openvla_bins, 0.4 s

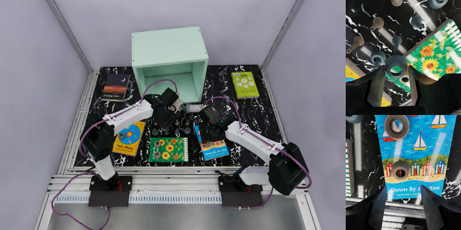R 182 119 932, -2 17 99, 98 -20 6, 53. L -42 56 962, 25 28 93, 74 56 -37, 36. Camera 957, -2 -51 -86

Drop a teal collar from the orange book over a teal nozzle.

127 130 134 128 127 128 158 129 131 135 127 128 128 70
